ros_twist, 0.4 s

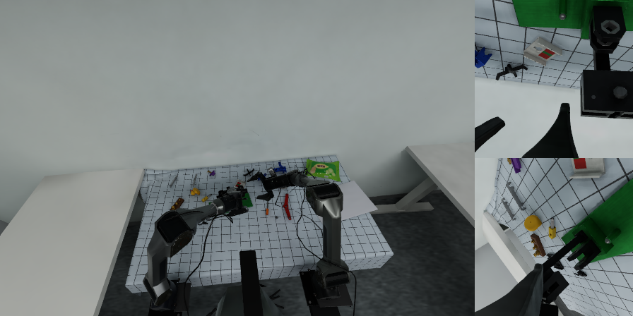R 421 -83 129, 16 79 -59, -56 -43 -71, 100. L 385 40 165, 64 11 -76, -20 98 -3, 68. Camera -113 7 984, 66 -1 -75, -5 -100 -3

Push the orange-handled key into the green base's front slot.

right_twist: {linear: {x: 0.000, y: 0.000, z: 0.000}, angular: {x: 0.00, y: 0.00, z: 0.00}}
right_gripper: {position: 0.100}
left_twist: {linear: {x: -0.044, y: -0.097, z: -0.041}, angular: {x: 0.03, y: -0.08, z: -0.20}}
left_gripper: {position: 0.054}
